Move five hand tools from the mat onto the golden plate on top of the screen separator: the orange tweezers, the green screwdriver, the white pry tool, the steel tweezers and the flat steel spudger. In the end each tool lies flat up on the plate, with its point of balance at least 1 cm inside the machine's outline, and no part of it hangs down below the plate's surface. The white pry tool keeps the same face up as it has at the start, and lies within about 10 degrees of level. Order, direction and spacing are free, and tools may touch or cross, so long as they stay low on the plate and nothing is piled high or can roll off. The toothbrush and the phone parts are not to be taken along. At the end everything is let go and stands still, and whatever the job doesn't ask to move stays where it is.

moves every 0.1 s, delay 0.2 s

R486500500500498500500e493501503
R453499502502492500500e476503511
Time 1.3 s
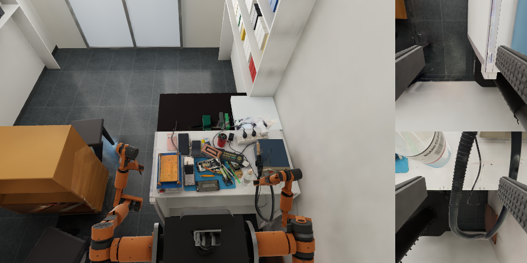C556 R606828367497597523600502503072e627809308 L409822379500600500600500504072e405795328

R420496499504486500500e459504517
R406492494505483499500e451502520
R414489491506484499500e453499519
R444490493505489500500e468498512
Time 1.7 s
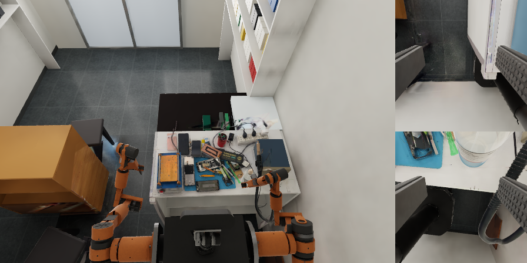C556 R582828365494597525598502518072e618810311 L409822379500600500600500504072e405795328

R478495498502496500500e487499505
R496498501
R500499502
R500499503
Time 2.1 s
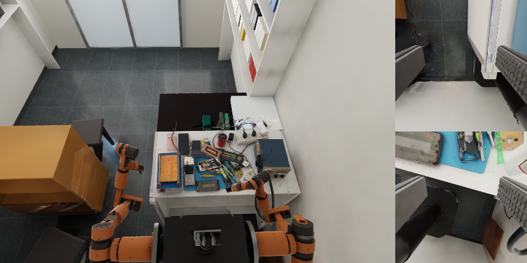C556 R563825361491595529595500530072e607810315 L409822379500600500600500504072e405795328

R500499503
R500499502
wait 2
R499501504501499500500e503499501
R494503514502497500500e509497505
R489506525503494499500e515494511
R485510533505493499500e521491515
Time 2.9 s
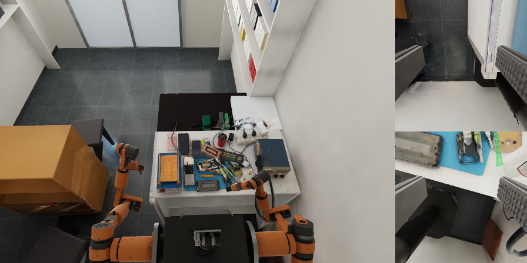C556 R562825364490595530595500532072e609809317 L409822379500600500600500504072e405795328

R484515537505493500500e526488517
R486521538503494500500e529485519
R489524538502495501500e529483519
R495526536501497501500e529482517
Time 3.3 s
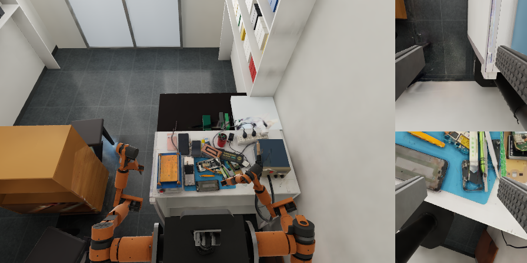C556 R554832379487593534591498541072e618804324 L409822379500600500600500504072e405795328

R501525533501500502500e527482515
R505523528e524484512
R508518521500502501500e518487509
R506510513e511492505
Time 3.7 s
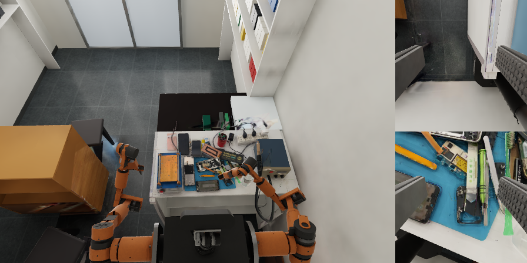C556 R553843392484592535590499543072e628798331 L409822379500600500600500504072e405795328

R502503505e503497502
hold
hold
hold
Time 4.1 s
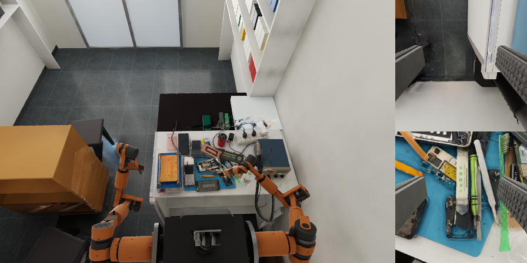C556 R554846396484592535591500541072e632795333 L409822379500600500600500504072e405795328

hold
R500503502499500500460
R499506503499500500460
R498506503500500500460
R498507502500500500462
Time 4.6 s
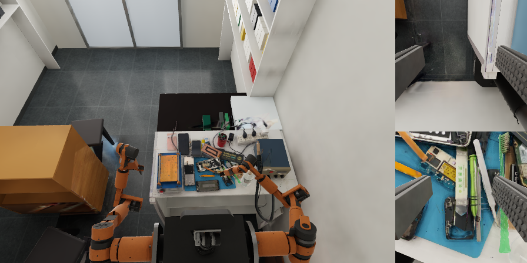C556 R554847396484593534591500541044e632795333 L409822379500600500600500504072e405795328

R498507502500500500480
R498507503499500500495
R498506503499499500506
R498506503500499500506
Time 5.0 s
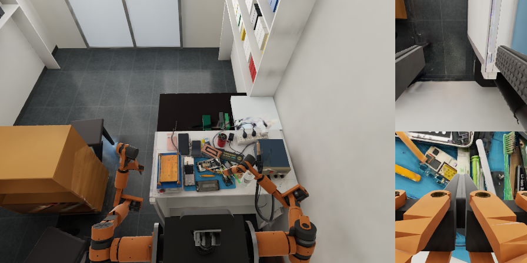C556 R553850397484593534591501541000e631796333 L409822379500600500600500504072e405795328

R498506502500500500505
R499506501500500500505
R499508500500500500505
R500509499500500499505e496506495
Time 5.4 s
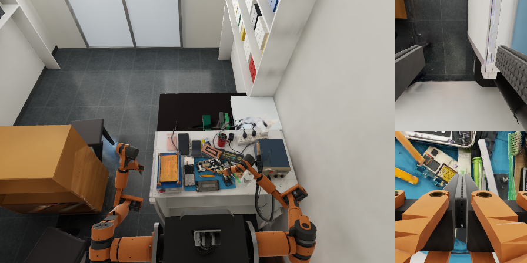C556 R552852398483593534591501542000e630796332 L409822379500600500600500504072e405795328

R500507500500500499505
R500506500500500500505
R498503498500500500505
R496500495500500500505
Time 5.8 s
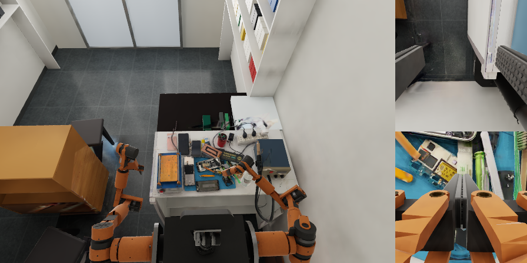C556 R552856398484593534591500542000e629798331 L409822379500600500600500504072e405795328

R496500494500500500505
R496501494500500500505
R497500497500500500505
R497500497499500500505
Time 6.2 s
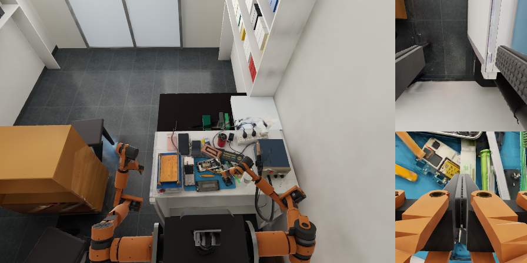C556 R551856397484593534591500542000e628798330 L409822379500600500600500504072e405795328

R497500495500500500505
R498500496500500500505
R499497499500500500505
R500492500500500500505
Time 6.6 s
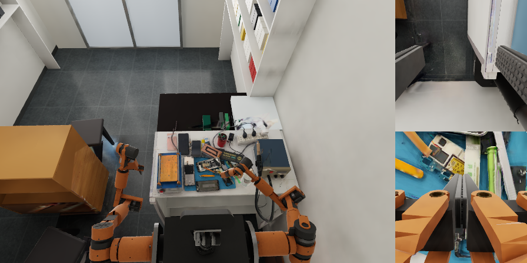C556 R550856395484593534591500542000e628798330 L409822379500600500600500504072e405795328

R501491500500500500527
R501491501500500500527
R501493501500500500519
R501494501500500500505
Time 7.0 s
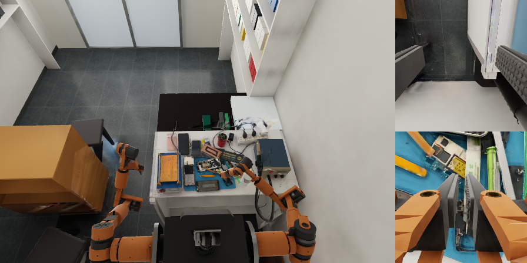C556 R550853395484593533591500542022e628798331 L409822379500600500600500504072e405795328

R500497500
hold
hold
hold
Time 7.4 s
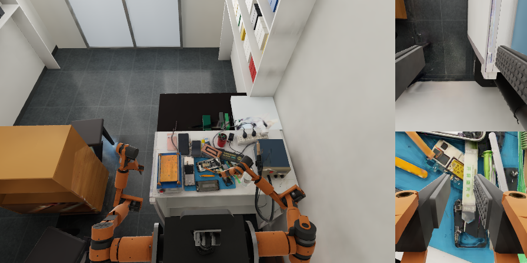C556 R550852395485593533591500542026e628797332 L409822379500600500600500504072e405795328

R499505501
R498510502
R498509503
R498508502
R499506501
R500504500
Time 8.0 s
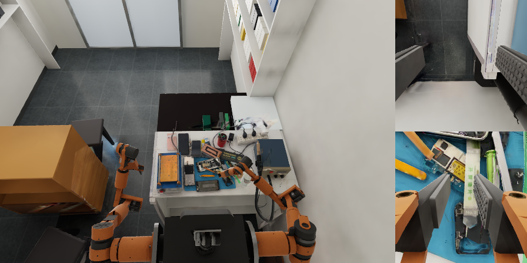C556 R550854396484593533591501542026e627798331 L409822379500600500600500504072e405795328

R498502497
R496501494
R495501494
R495500494
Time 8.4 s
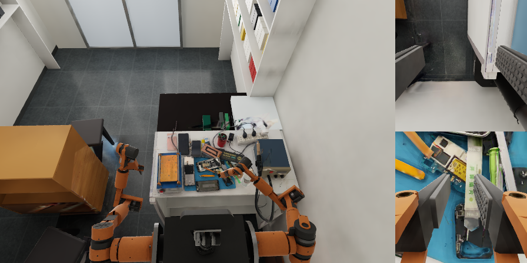C556 R549856395484593533591501542026e627799330 L409822379500600500600500504072e405795328

R495500493
R495500494
R497497496
R499493499
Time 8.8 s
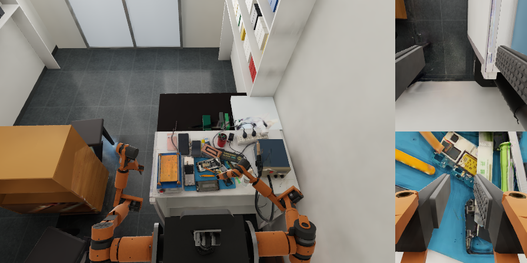C556 R547856392484593533591501542026e626799330 L409822379500600500600500504072e405795328

R503492503
R507492505
R506496504
R503498502
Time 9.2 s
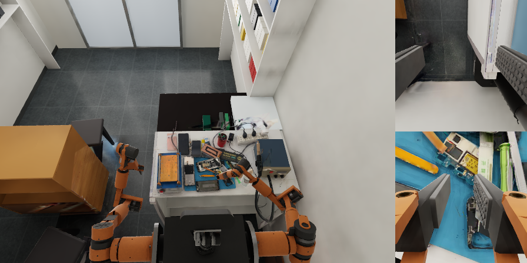C556 R547854392484593533591500542026e626799331 L409822379500600500600500504072e405795328

R502499501
R502499501
R501499501
R501499501
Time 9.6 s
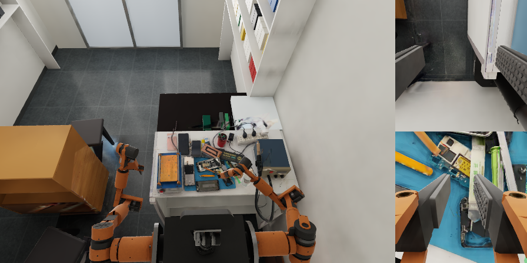C556 R549853393484593533591500542026e627798331 L409822379500600500600500504072e405795328

R502499501
R502498501
R501498501
R502499501
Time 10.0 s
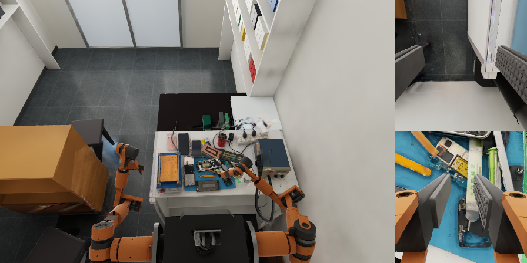C556 R550852394484593533591500542026e627798331 L409822379500600500600500504072e405795328

R502499501
R502499501
R501499501
hold
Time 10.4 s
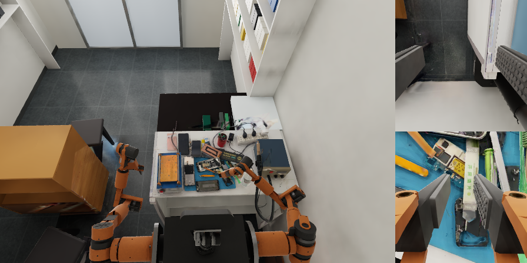C556 R550852394484593533591500542026e628798331 L409822379500600500600500504072e405795328

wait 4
R502504499501501501500
R503509498
R503509498
R502506500
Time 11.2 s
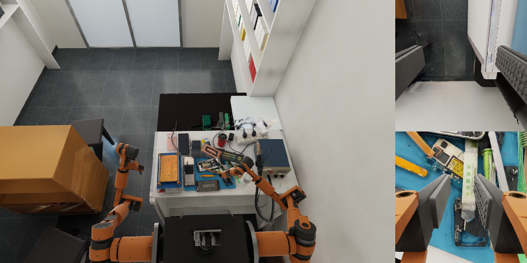C556 R551853394484593534591501541026e629798330 L409822379500600500600500504072e405795328

R503504501
R504502502
R503502501
hold
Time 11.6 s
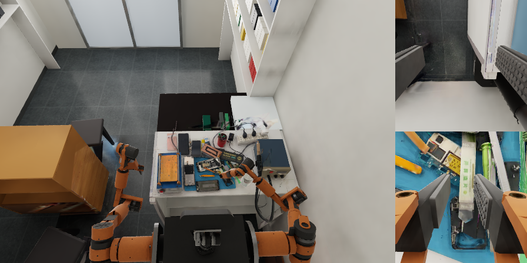C556 R552854394484593534591501541026e630799329 L409822379500600500600500504072e405795328

R500503500
R499504500
R499504500
R500504500
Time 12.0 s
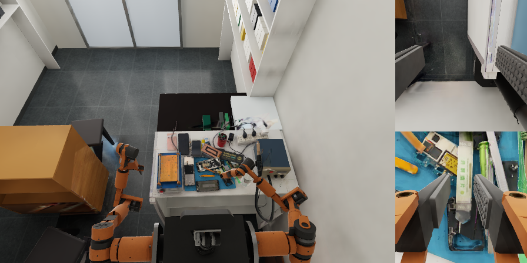C556 R553855395484593534591501541026e630799329 L409822379500600500600500504072e405795328

R500502499501500500495
R500501499501500500495
R500501500500500500495
R500500500500500500493
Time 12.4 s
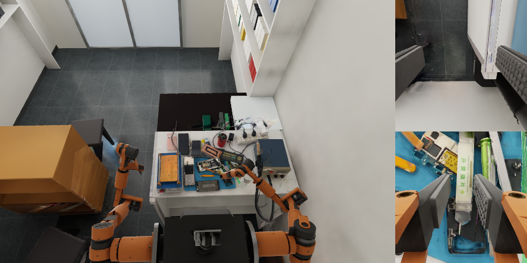C556 R553857394484592535591501541022e630799328 L409822379500600500600500504072e405795328

R500500500500500500495
R500500500500500500493
R500500500500500500495
R500500500500500500495
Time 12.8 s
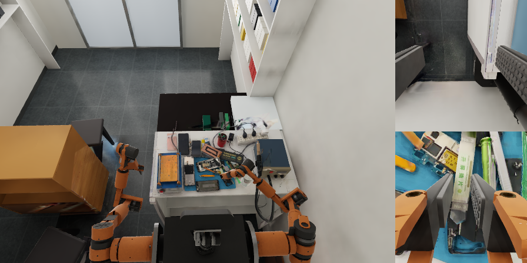C556 R553857394484592535591501541019e630799328 L409822379500600500600500504072e405795328

R500498500497500499507
R500497499494500498500
R500495499495500498500
R501495497495500498500
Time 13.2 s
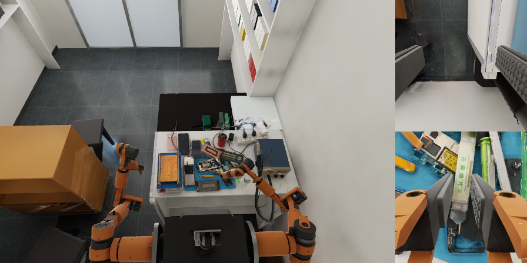C556 R553856395485594531591501541019e629798330 L409822379500600500600500504072e405795328

R501497496497500499500
R501498496
R502499495
R502499496
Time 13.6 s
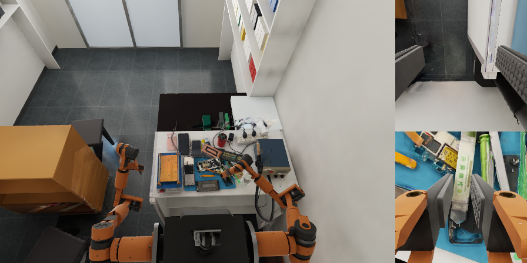C556 R553855393487595527591500541019e627797332 L409822379500600500600500504072e405795328

R502499496
R501499497
R501494498504500501500
R501488498509500503500
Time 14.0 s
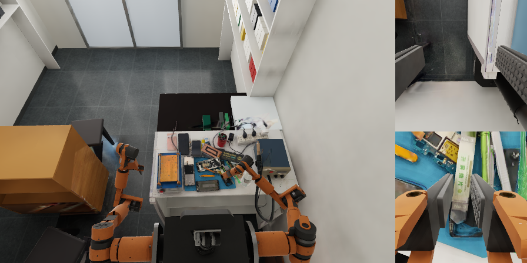C556 R554855392487595527591500541019e629797331 L409822379500600500600500504072e405795328

R501491498507500503500
R502497499
hold
hold
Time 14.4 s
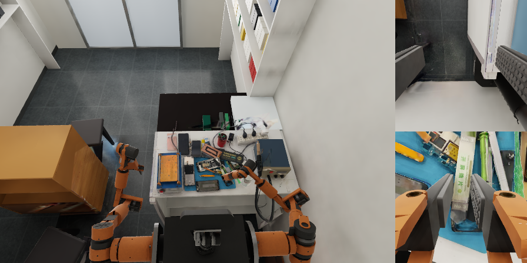C556 R554851390484592534591501541019e632799328 L409822379500600500600500504072e405795328

hold
R496498503e497500502
R486493513501497500500e487499509
R474487525502494501500e475497516
R461480533502492502500e464494523
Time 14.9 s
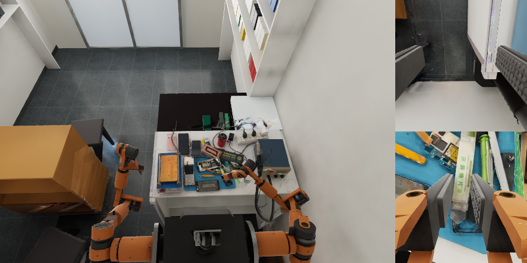C556 R553851391483592535591501542019e630798329 L409822379500600500600500504072e405795328

R449474537502490502500e453489528
R439470537502488502500e444484530
R430466532501485502500e438479529
R424465523501483501500e434474525
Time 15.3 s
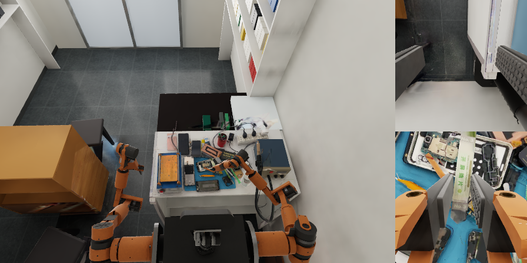C556 R534842405477591534584501554019e614795338 L409822379500600500600500504072e405795328

R419466513500481501500e432471520
R419468502500480501500e433468514
R424473492500480500500e439468508
R428478482499480499500e443468502
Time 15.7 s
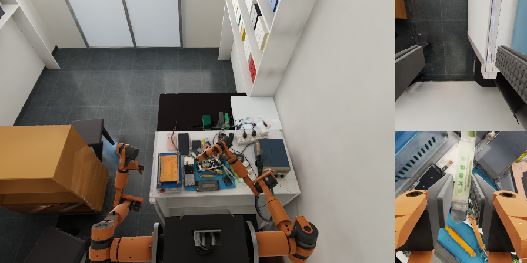C556 R498826412466590526563502577019e583782346 L409822379500600500600500504072e405795328

R438482476499482498500e450471498
R449487475499484498500e460476495
R463492479500488499500e471483495
R478495487500493499500e484491496
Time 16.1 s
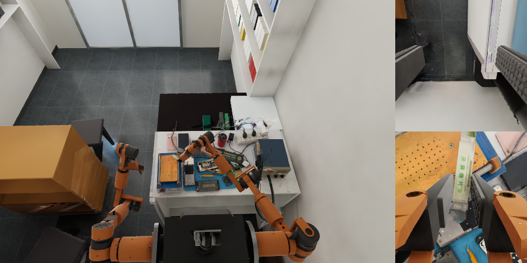C556 R472818403462591515539501592019e563771346 L409822379500600500600500504072e405795328

R492498495e493495499
R498498499
hold
hold
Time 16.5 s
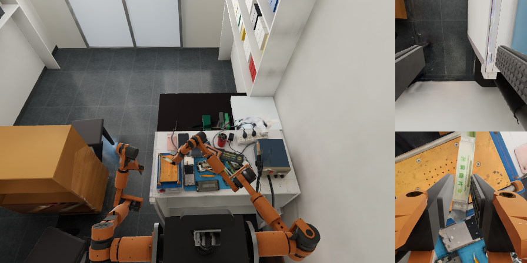C556 R467817399462592513534501594019e556767345 L409822379500600500600500504072e405795328

hold
R500506500500498501500
R500512500500495500500
R501509500500497500500
R500508500500497500500
R500512500500495500500
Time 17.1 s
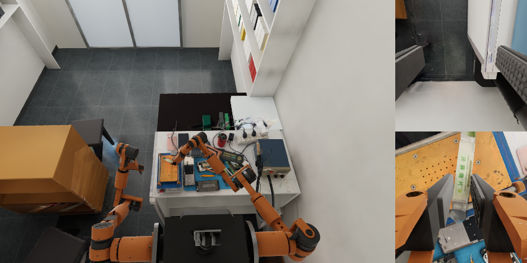C556 R467820400461591512530501595019e557768345 L409822379500600500600500504072e405795328

R500508500
R500508499500498500500
R500512499500496500500
R500508500
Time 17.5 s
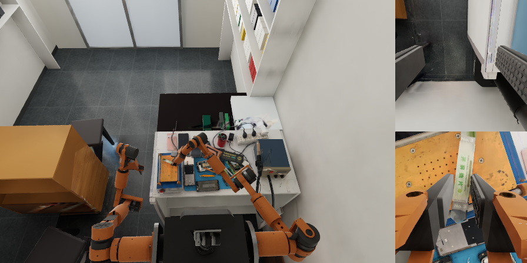C556 R467824400460591510524500597019e557768345 L409822379500600500600500504072e405795328

R500506500
R500509500500499500507
R500508500
R500500500
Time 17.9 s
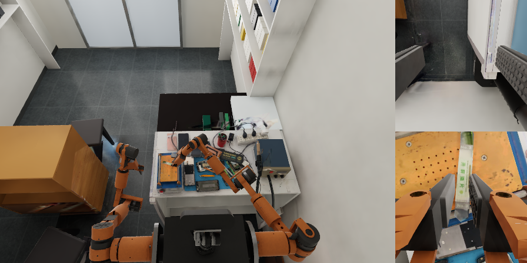C556 R467828400460591508522500598015e557769344 L409822379500600500600500504072e405795328

R500500500500500500507
hold
hold
R500500500500500500507
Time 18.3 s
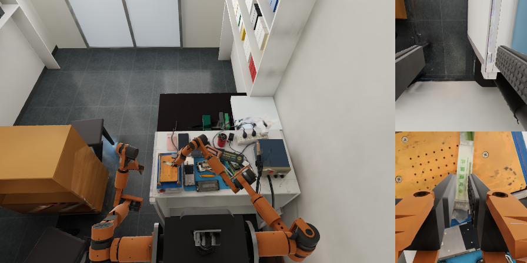C556 R467828400460591508522501598012e557769344 L409822379500600500600500504072e405795328

hold
hold
R500500500500500500507
hold
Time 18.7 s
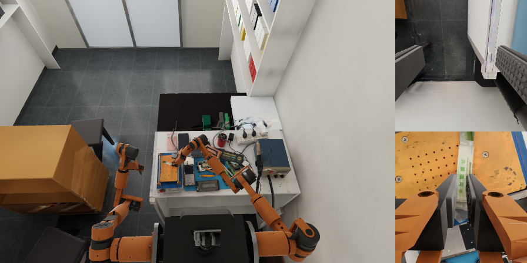C556 R467828400460591508522501598009e557769344 L409822379500600500600500504072e405795328

hold
R500500500500500500507
hold
hold
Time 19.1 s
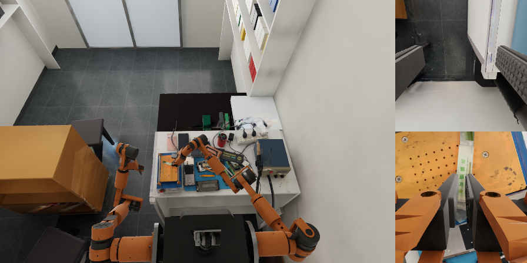C556 R467828400460591508522501598007e557769344 L409822379500600500600500504072e405795328

R500500500500500500507
hold
hold
R500500500500500500507
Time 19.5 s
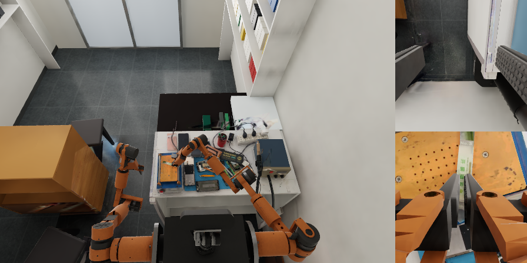C556 R467828400460591508522501598003e557769344 L409822379500600500600500504072e405795328

hold
hold
R500500500500500500507
hold
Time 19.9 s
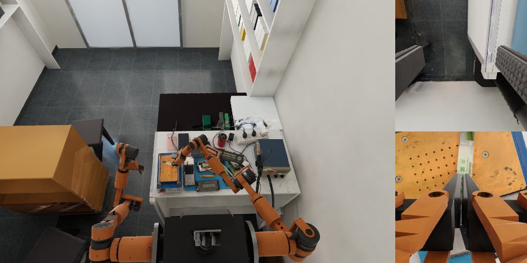C556 R467828400460591508522501598001e557769344 L409822379500600500600500504072e405795328

hold
R500500500500500500507
hold
R500494500500500500490
R500488500
R500491500
R500491500500500501521
R500488500500500501521
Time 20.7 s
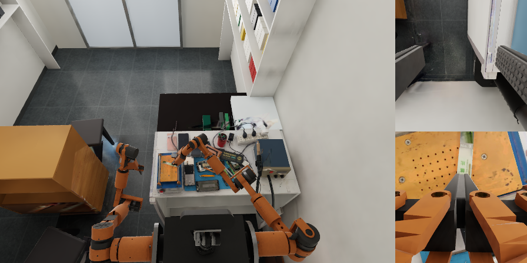C556 R467826400460591509521500598000e557768345 L409822379500600500600500504072e405795328

R500491500500500500518
R500490500500500501505
R500487500
R500492500
